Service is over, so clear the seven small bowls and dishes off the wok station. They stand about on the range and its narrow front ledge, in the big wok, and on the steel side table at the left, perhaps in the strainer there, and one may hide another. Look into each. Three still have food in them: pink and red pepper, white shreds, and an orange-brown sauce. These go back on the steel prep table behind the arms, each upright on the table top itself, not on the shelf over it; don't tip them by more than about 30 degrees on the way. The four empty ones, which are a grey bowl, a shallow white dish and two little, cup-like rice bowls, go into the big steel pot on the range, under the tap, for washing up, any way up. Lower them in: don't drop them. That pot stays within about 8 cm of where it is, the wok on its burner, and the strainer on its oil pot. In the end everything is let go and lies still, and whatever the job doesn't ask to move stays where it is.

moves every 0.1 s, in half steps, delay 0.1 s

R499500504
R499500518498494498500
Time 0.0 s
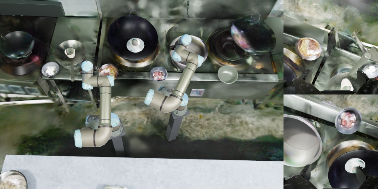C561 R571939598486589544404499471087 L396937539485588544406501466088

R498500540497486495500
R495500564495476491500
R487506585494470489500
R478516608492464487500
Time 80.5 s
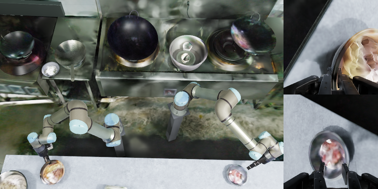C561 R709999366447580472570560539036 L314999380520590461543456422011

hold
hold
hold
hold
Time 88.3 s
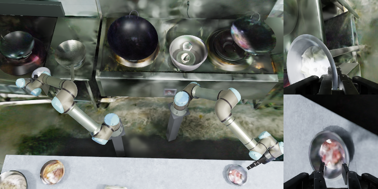C561 R709999366447580472570560539036 L262999559509584554483555418010

L454498279492494503490
L465496228492492501490
L470498251490494502490
L494492236490494501490
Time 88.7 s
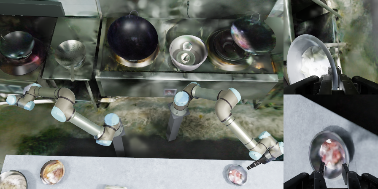C561 R709999366447580472570560539036 L253999514505587549485549414010

L526492201492494499490
L524494225492494499490
L556490229494496499490
L594488207494496497490
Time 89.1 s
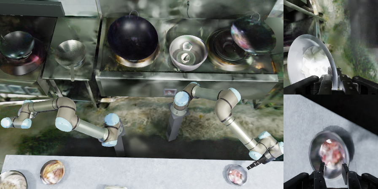C561 R709999366447580472570560539036 L256999467504589545488545412011

L588490230495494495490
L616486250499494496490
L657486246501496494490
L643486268501496496490
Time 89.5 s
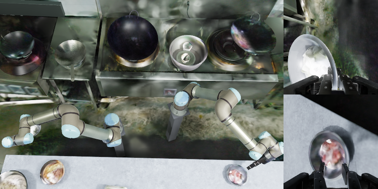C561 R709999366447580472570560539036 L274999420505590544491544411011

L663482300503496494490
L694480308507496495490
L679484326505496497490
L680482361506498499490
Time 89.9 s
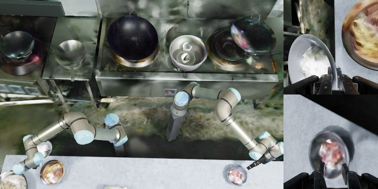C561 R709999366447580472570560539036 L307999380506589546495546411011

L702480376508496497490
L685482386508496497490
L672482418508496499490
L677480435510498501490
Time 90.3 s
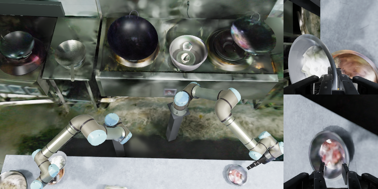C561 R709999366447580472570560539036 L338999359505587550497550413011

L733474425514496502490
L699476453514496502490
L662482473512496502490
L619484487508498501490
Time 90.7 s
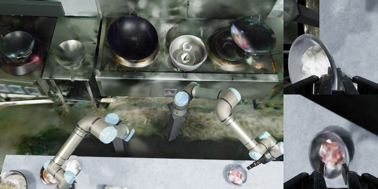C561 R709999366447580472570560539036 L373999348503583556498556417011

L574490495
L533496499
L510502499
hold
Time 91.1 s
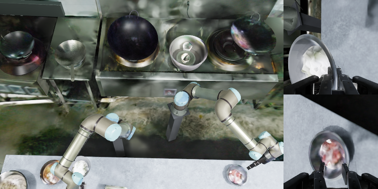C561 R709999366447580472570560539036 L385999347502581558498558419011

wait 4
L500522498
L497576493
L497640493
L498678498
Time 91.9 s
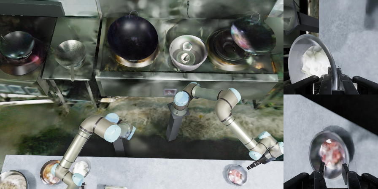C561 R709999366447580472570560539036 L385999346502581558498558419011

L503670507
L505622509
L505560507
L502516502
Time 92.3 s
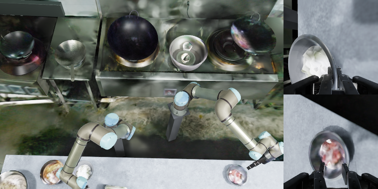C561 R709999366447580472570560539036 L386999347502581558498558419011

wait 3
L500504500
L500506500
L500506500
L500506500
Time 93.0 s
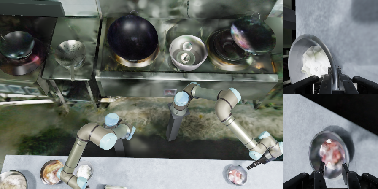C561 R709999366447580472570560539036 L386999347502581558498558419011

L500506500
L500506500
hold
L500504500
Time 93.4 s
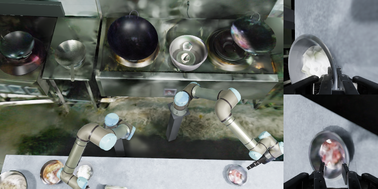C561 R709999366447580472570560539036 L386999347502581558498558419011

L500504500
L500506500
L500506500
L500506500
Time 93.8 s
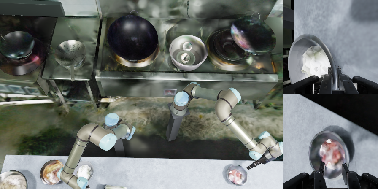C561 R709999366447580472570560539036 L386999347502581558498558419011

L500506500
L500506500
L500508500
L500508500
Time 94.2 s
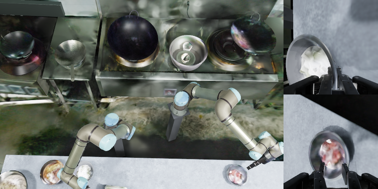C561 R709999366447580472570560539036 L386999347502581558498558419010

L500500500
L500500500
L500498500
L498496498
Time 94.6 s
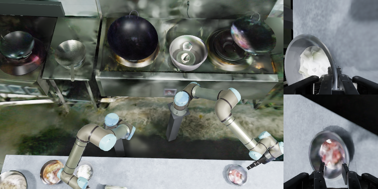C561 R709999366447580472570560539036 L386999347502581558498558419010

L498496498
L498496498500500500526
L498496498500500500526
L499496496500500500526
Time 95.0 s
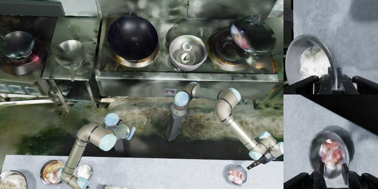C561 R709999366447580472570560539036 L386999347502581559498559419016

L499494494498500502515
L498480484
L500466476
L499432480
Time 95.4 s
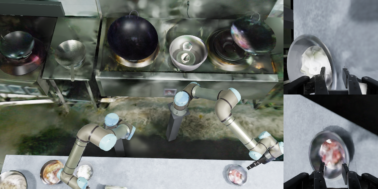C561 R709999366447580472570560539036 L385999346502581558498558419036

L499410490
L500392498
L500394498
L500430498
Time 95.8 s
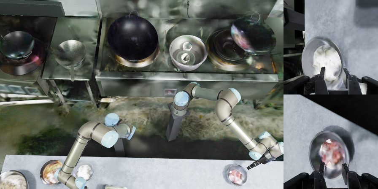C561 R709999366447580472570560539036 L386999344502581558498558419036

L500468498
hold
hold
hold
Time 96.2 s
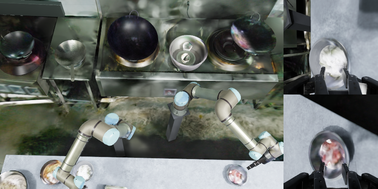C561 R709999366447580472570560539036 L386999344502581558498558419036

hold
hold
hold
hold
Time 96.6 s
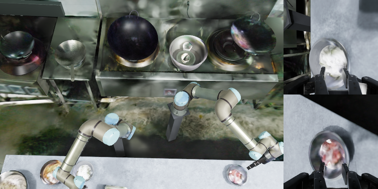C561 R709999366447580472570560539036 L386999344502581558498558419036

hold
hold
hold
hold
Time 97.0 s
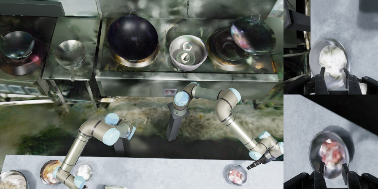C561 R709999366447580472570560539036 L386999344502582558498558418036

hold
hold
hold
hold
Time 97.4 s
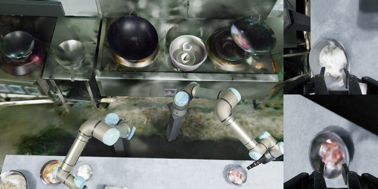C561 R709999366447580472570560539036 L386999344502582558498558418036

done
